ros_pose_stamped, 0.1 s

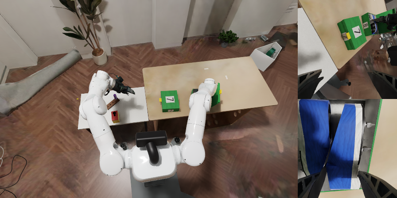R 542 -463 80, 27 -2 -96, 29 96 6, 50. L 506 119 258, -9 -71 -70, -40 -62 68, 79. Camera -127 11 1316, 48 -2 -88, -8 -100 -2
right_pose: {position: {x: 0.5419, y: -0.4630, z: 0.0797}, orientation: {x: 0.147, y: 0.980, z: 0.010, w: 0.136}}
right_gripper: {position: 0.0499}
left_pose: {position: {x: 0.5065, y: 0.1195, z: 0.2582}, orientation: {x: 0.899, y: -0.206, z: 0.037, w: 0.385}}
left_gripper: {position: 0.0786}

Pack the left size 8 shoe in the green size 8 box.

right_pose: {position: {x: 0.5428, y: -0.4630, z: 0.0599}, orientation: {x: 0.148, y: 0.979, z: 0.011, w: 0.138}}
right_gripper: {position: 0.0077}
left_gripper: {position: 0.0789}
